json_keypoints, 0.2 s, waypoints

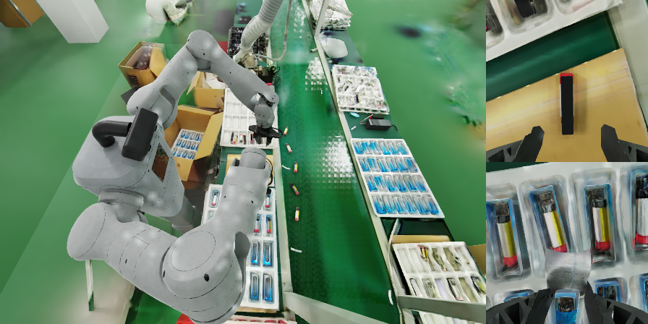R 329 -1 178, 0 4 -100, 98 -21 -1, 24. L 397 299 131, 1 0 -100, 93 -38 1, 40. Camera 307 -283 917, -1 52 -86, 100 0 -1
{"right": {"points": [328.9, -5.3, 297.5, 307.9, 3.5, 177.7, 350.4, -5.6, 177.4]}, "left": {"points": [396.0, 299.3, 250.7, 425.0, 288.1, 131.1, 369.9, 310.6, 130.4]}}

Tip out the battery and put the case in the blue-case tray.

{"right": {"points": [318.8, -98.3, 278.0, 298.4, -128.4, 162.4, 331.5, -132.8, 162.5]}, "left": {"points": [387.6, 271.6, 211.3, 415.0, 260.1, 91.2, 359.1, 282.7, 91.4]}}
